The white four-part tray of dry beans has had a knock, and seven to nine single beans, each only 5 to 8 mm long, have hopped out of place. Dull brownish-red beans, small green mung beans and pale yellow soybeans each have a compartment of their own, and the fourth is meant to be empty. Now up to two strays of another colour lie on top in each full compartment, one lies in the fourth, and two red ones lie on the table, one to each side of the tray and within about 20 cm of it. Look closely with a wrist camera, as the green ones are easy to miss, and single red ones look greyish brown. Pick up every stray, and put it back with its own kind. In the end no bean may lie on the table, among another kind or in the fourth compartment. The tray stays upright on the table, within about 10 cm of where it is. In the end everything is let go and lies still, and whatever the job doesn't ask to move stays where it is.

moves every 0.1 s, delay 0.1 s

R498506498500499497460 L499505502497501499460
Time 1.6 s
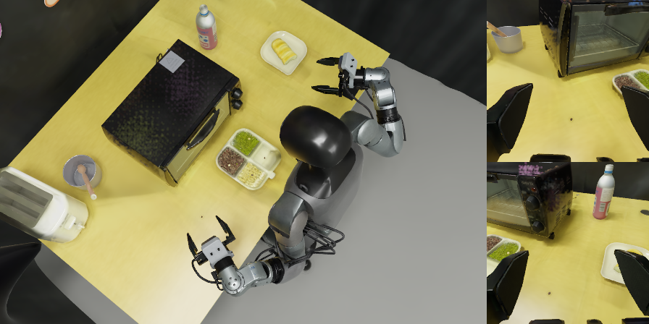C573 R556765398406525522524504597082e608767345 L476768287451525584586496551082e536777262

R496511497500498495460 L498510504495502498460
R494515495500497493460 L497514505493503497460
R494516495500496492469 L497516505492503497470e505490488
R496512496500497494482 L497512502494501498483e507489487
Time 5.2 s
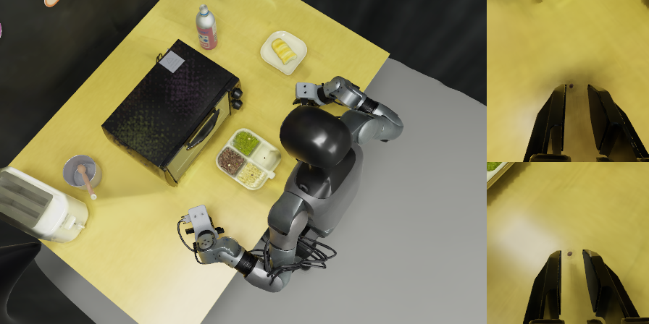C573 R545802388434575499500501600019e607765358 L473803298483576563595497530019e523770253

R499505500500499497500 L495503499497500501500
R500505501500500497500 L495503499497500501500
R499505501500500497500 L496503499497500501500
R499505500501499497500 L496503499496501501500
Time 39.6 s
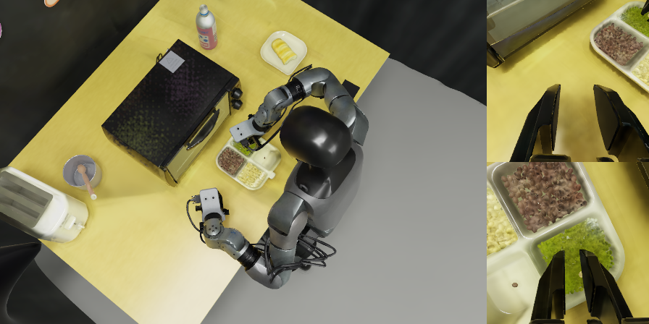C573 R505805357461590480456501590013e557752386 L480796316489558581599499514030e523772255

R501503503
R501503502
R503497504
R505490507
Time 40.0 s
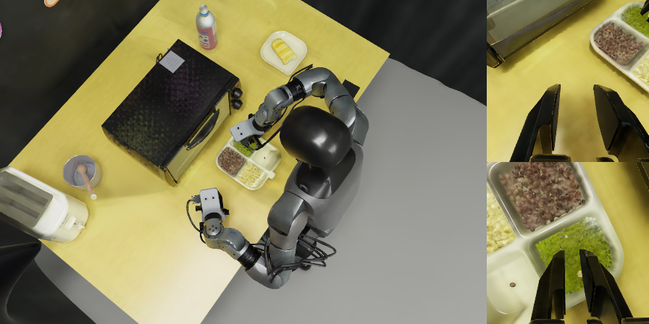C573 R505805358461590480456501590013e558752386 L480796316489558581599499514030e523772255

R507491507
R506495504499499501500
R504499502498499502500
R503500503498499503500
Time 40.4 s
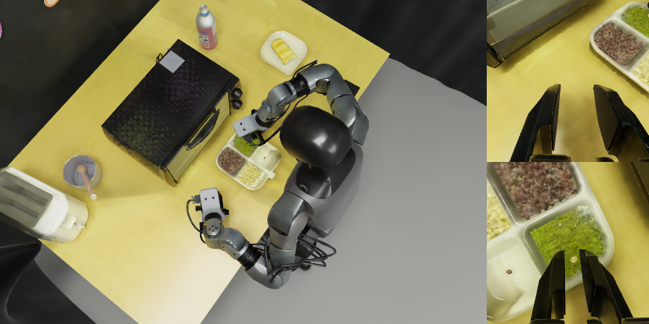C573 R507803361461590481456500590013e560750388 L480796316489558581599499514030e523772255

R504501505499499503500
R504501505
R503501503
hold
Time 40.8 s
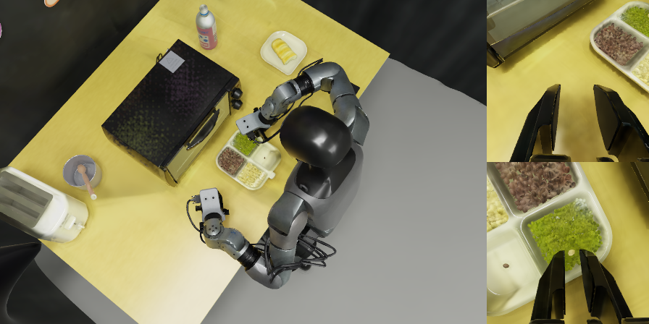C573 R508804363458589479456500590013e564750389 L480796316489558581599499514030e523772255

hold
hold
hold
R500506500
R500512500
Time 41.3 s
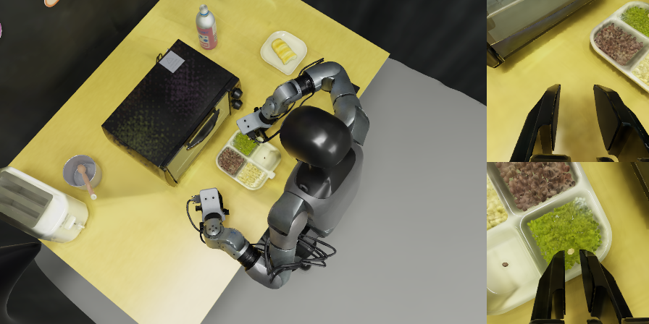C573 R509804363458588479456500590013e564750389 L480796316489558581599499514030e523772255

R500512500
R499508501
R499504501500500501488
R500502501500500501488
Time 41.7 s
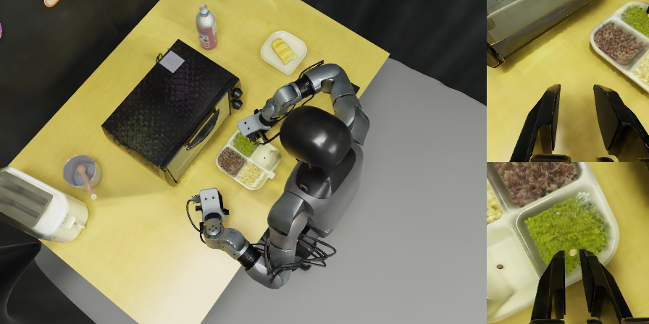C573 R509807362458588479455500589013e564751388 L480796316489558581599499514030e523772255

R501502500499500500495
R501502500500500499495
R501502500500501499495
R502497501
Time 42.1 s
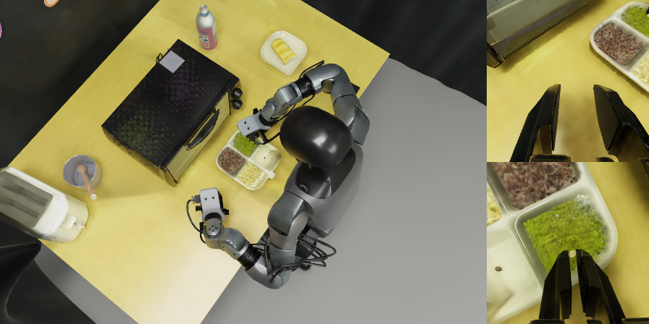C573 R508807362457587478455500589006e565751388 L480796316489558581599499514030e523772255

R502492500
R502487496
R499482491
R497485492
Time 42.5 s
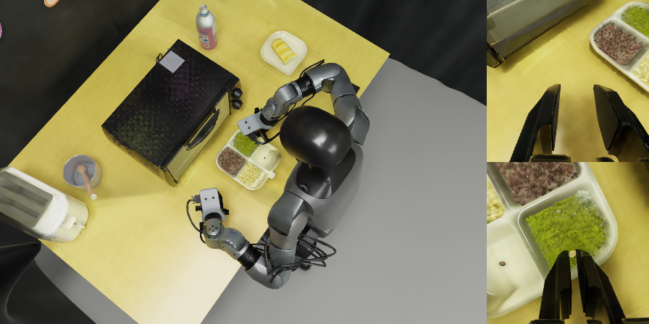C573 R510805362458589479456500590006e565751388 L480796316489558581599499514030e523772255

R497491495
R497495497
R497495498
R497495498
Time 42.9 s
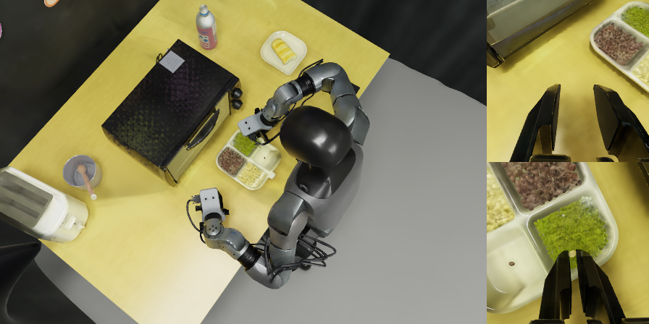C573 R510804361459589479456501590006e564750389 L480796316489558581599499514030e523772255

R497496498
R497497499
R498498499
R499499499
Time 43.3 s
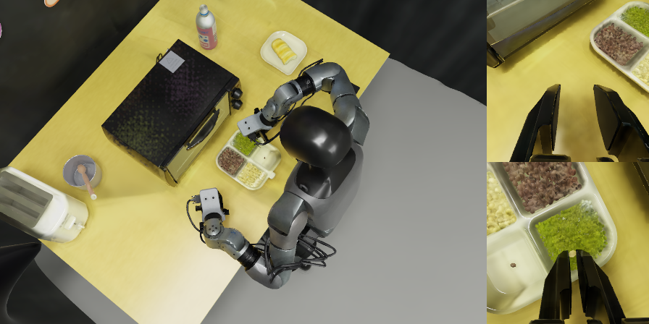C573 R509803361458588479456500590006e564750389 L480796316489558581599499514030e523772255

hold
hold
R501498488500497500495
R501496476500494500495
R503496469500492499495
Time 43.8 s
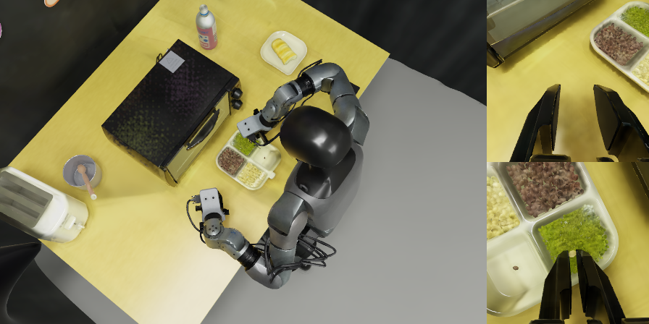C573 R509802358457588478454500589006e563751388 L480796316489558581599499514030e523772255

R504498469500492499495
R504501470501493499495
R504503470501493499495
R505506469501492499495
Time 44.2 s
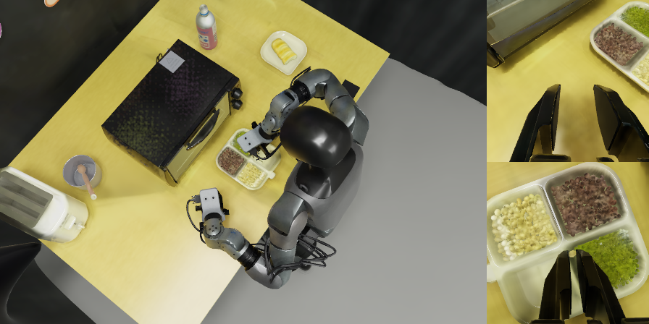C573 R508801346459587473446500584006e557754385 L480796316489558581599499514030e523772255

R506508470501492499495
R505513476501495499495
R504517484501498498495
R504515494501500498514
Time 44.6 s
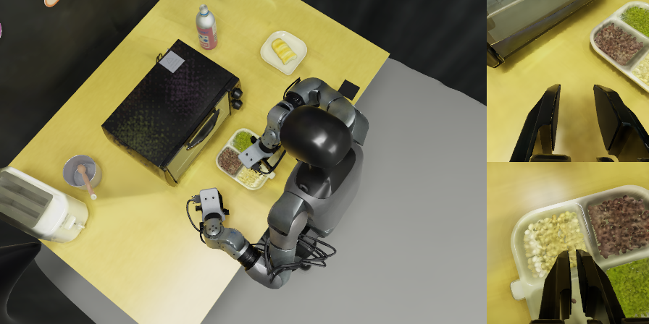C573 R510803336462587470439501579006e552758381 L480796316489558581599499514030e523772255

R501509500501500499508
R502505502
R502504501
R501503501
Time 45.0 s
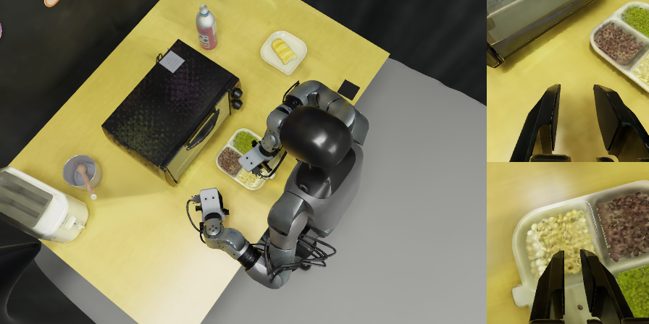C573 R510805335462588470439501579014e552759380 L480796316489558581599499514030e523772255

R502503500
R501502500
R504495504
R507488507
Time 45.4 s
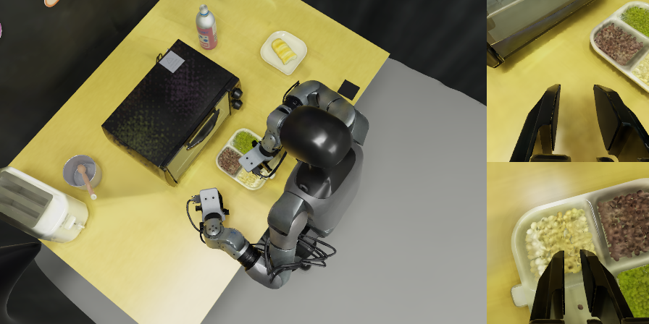C573 R510805335463588470439501579014e552759380 L480796316489558581599499514030e523772255

R510487509
R510490507499498500500
R513495513500496501500
R517498516499495500500
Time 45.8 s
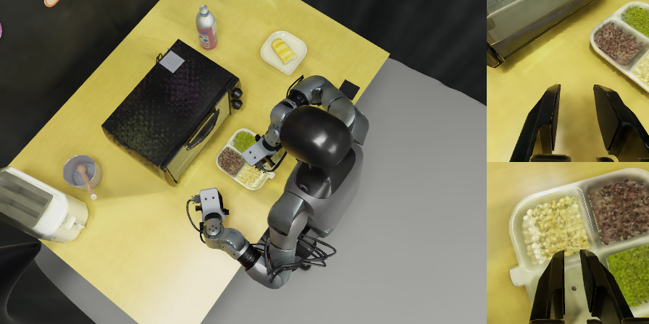C573 R513803339463588471439501579014e556757383 L480796316489558581599499514030e523772255

R515499517500495502500
R513500513500495501500
R511500508499495501500
R507500505499497501500
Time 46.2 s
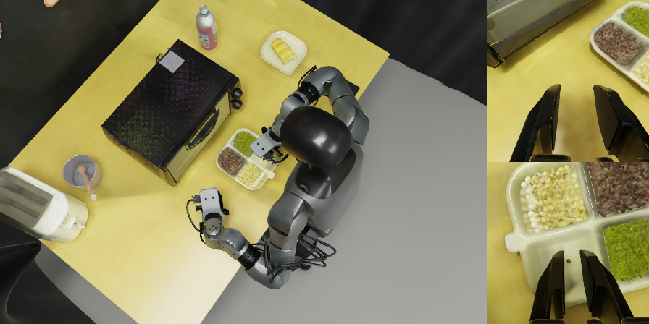C573 R519803346464588469435500576014e563753387 L480796316489558581599499514030e523772255

R505503502
R503505500
R502507501
R501507502
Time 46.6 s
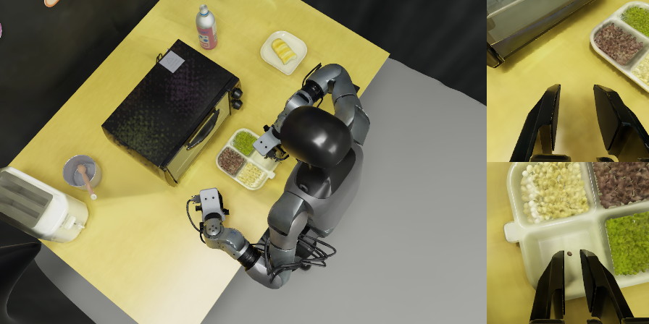C573 R520804347464588468434501575014e566752388 L480796316489558581599499514030e523772255

R502508503
R502509503
R501506502
R501504502
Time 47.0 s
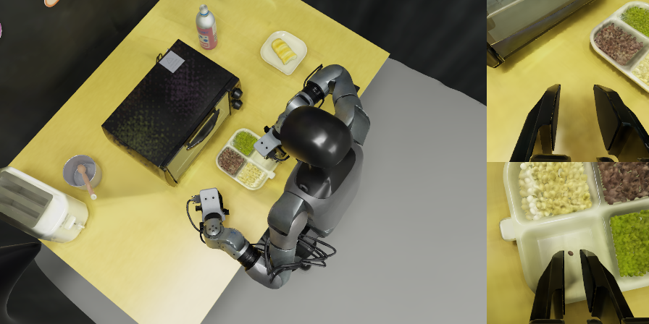C573 R521806347464588468434500575014e567753388 L480796316489558581599499514030e523772255

R501502501
hold
hold
hold
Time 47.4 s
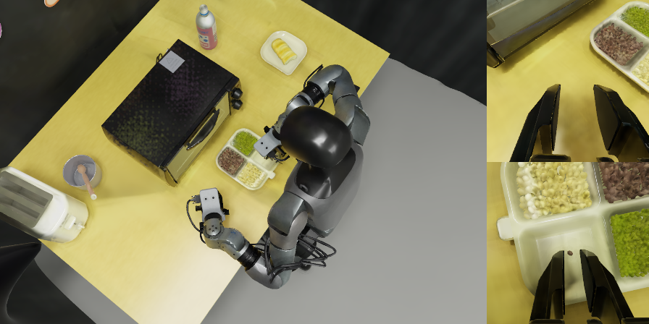C573 R521807347464588468434500575014e567753388 L480796316489558581599499514030e523772255

R501506501
R502512501
R501511500
R500507499
R499503499500499500487
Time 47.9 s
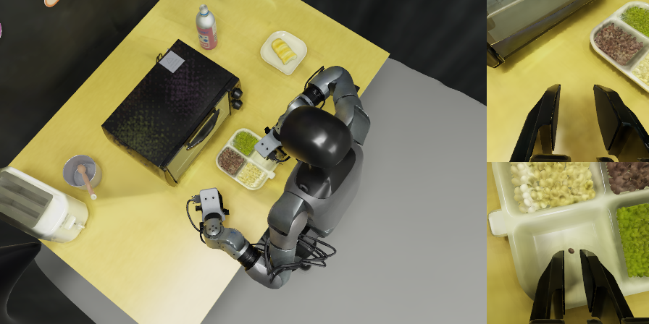C573 R521810347464588468434500575014e568754388 L480796316489558581599499514030e523772255

R500502499500500500487
R502501499
R502501500
R502501499
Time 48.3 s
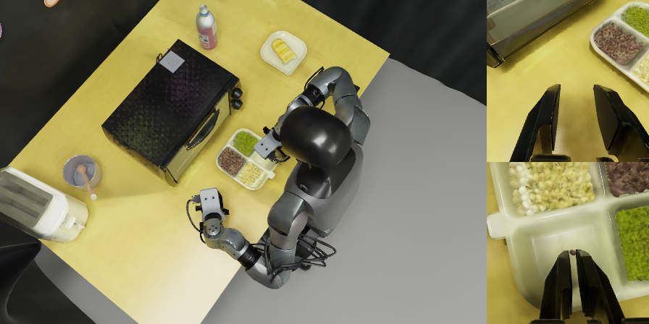C573 R521810347464588468434500575005e568754387 L480796316489558581599499514030e523772255

R502497499
R502492499
R502485500
R499478499
R494478498
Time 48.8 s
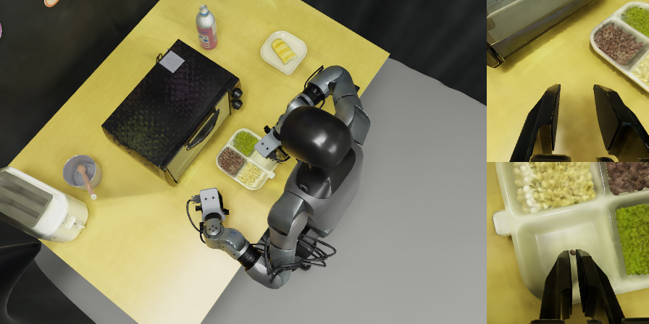C573 R522809347465588469434501575005e568753388 L480796316489558581599499514030e523772255

R491481497
R492488498
R495494500
R497497501
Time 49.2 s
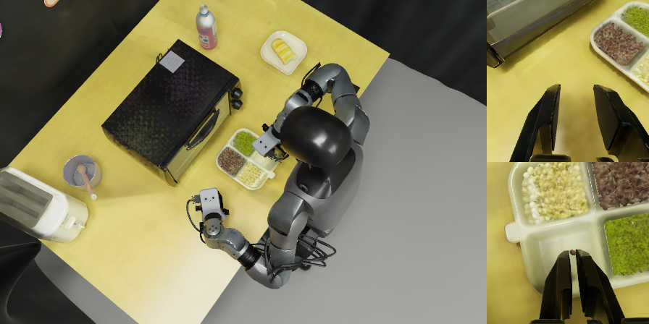C573 R520803347465588468434501575005e565751388 L480796316489558581599499514030e523772255

R497497500
R497497500
R497497500
R497498500
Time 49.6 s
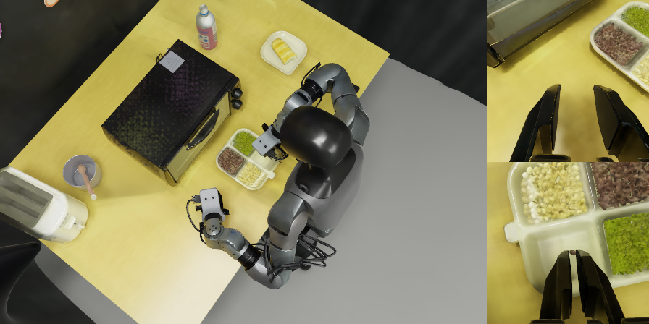C573 R520803347465588468434501575005e565751388 L480796316489558581599499514030e523772255

R498499500
hold
hold
R486497498500502501496
R473496496500504501496
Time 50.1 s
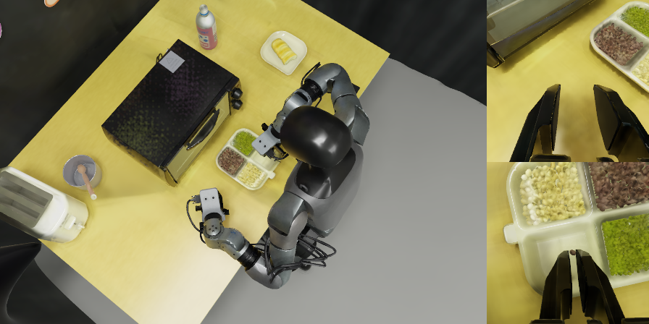C573 R519802347464588468434500575005e564751388 L480796316489558581599499514030e523772255

R466498495499506500496
R467502500500508499496
R466505499500509499496
R465506499500509500496
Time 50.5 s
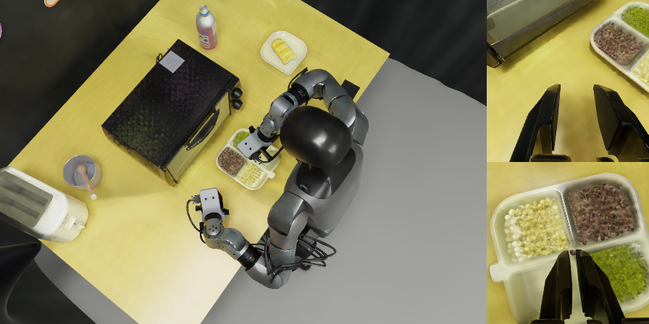C573 R507801344461587469438501579005e555754385 L480796316489558581599499514030e523772255

R473511501501506499496
R480515504502503500496
R490512505502501500514
R495505503501500501508
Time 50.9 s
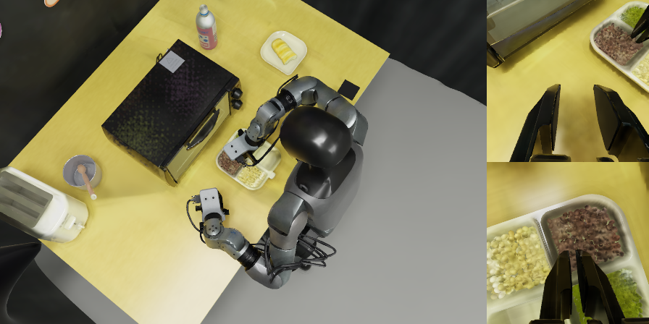C573 R499804343461587471443502582005e549755381 L480796316489558581599499514030e523772255

R498501501501500501505
hold
hold
hold
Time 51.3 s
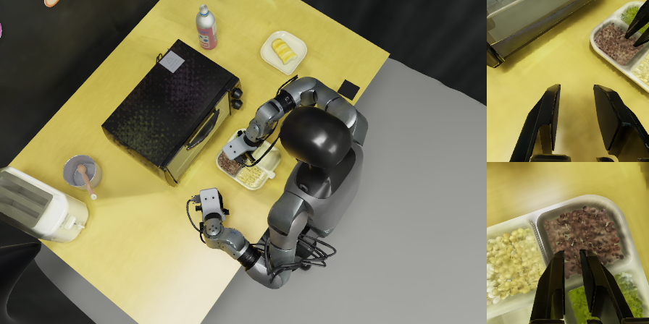C573 R498806343460587471444502583013e549755381 L480796316489558581599499514030e523772255

R501493503
R503486505
R511476514499499501517
R518471522498498502517
R519475521497497502509
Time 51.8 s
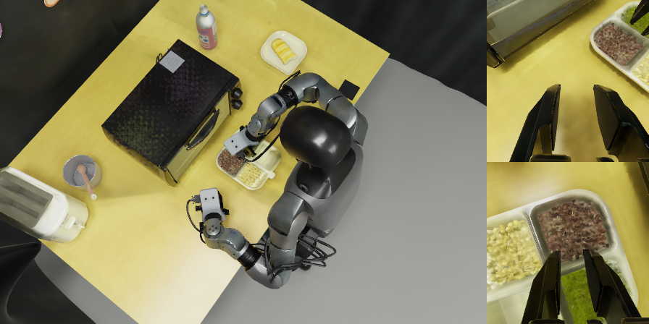C573 R500801349459587474444499583025e551752383 L480796316489558581599499514030e523772255

R514482511497496502500
R509488507497497502500
R507492507
R505494506e511499503
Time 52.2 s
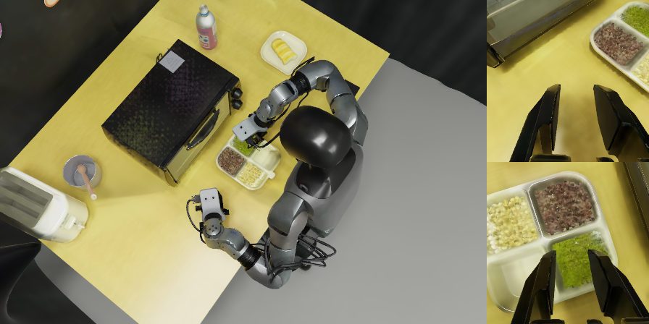C573 R505796354459587471442500582029e558747388 L480796316489558581599499514030e523772255

R504495506e510501502
R503495507
R503495508
R504496506499500501500
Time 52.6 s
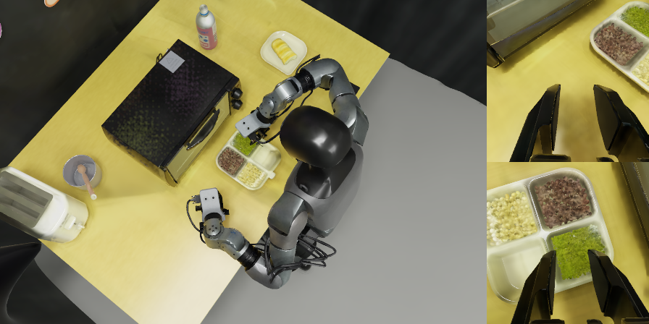C573 R507794357459586470442501581029e561747389 L480796316489558581599499514030e523772255

R504497506
R502497504
R500497501
hold
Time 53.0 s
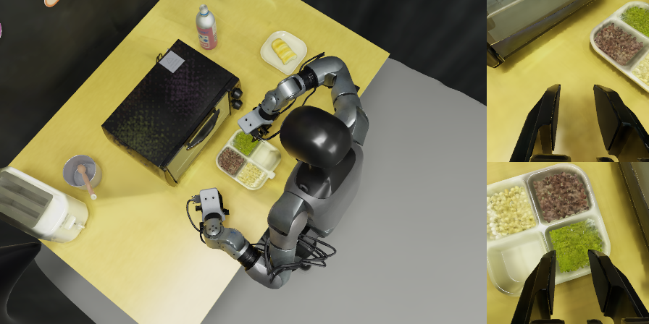C573 R508794359459586469442501581029e564745390 L480796316489558581599499514030e523772255

hold
hold
hold
hold
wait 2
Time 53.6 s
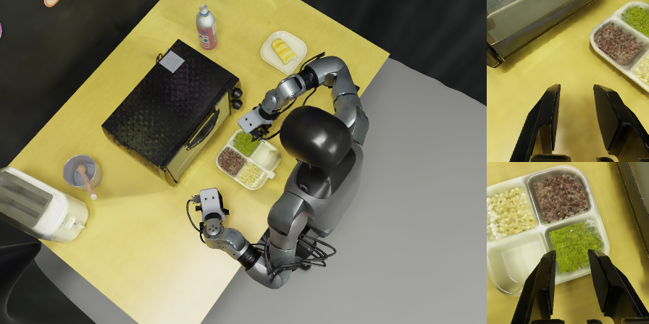C573 R508793359458585469442501581029e564745390 L480796316489558581599499514030e523772255

hold
hold
hold
hold
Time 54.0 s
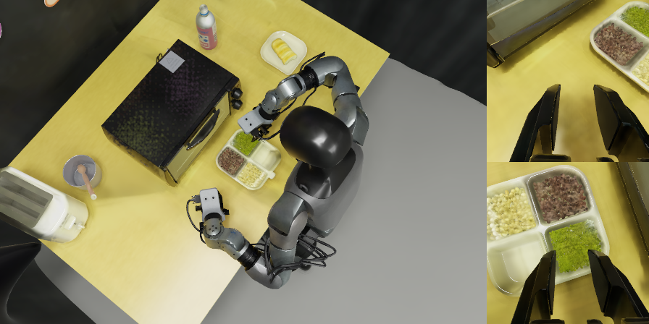C573 R508793359458585469442501581029e564745390 L480796316489558581599499514030e523772255

hold
hold
hold
hold
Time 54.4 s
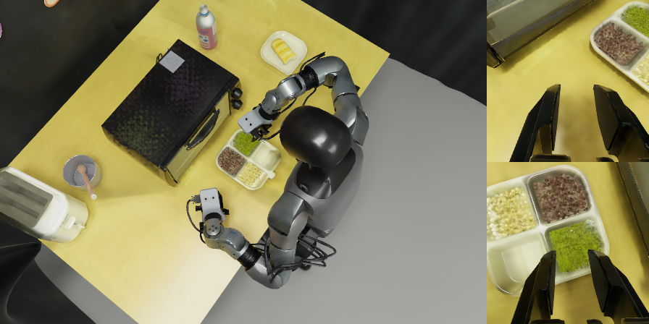C573 R508793359458585469442501581029e564745390 L480796316489558581599499514030e523772255

hold
hold
hold
hold
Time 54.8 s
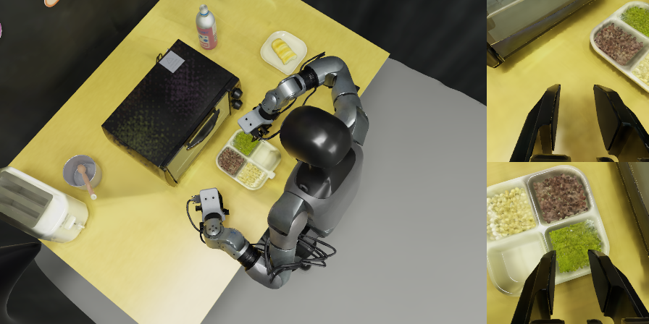C573 R508793359458585469442501581029e564745390 L480796316489558581599499514030e523772255

done
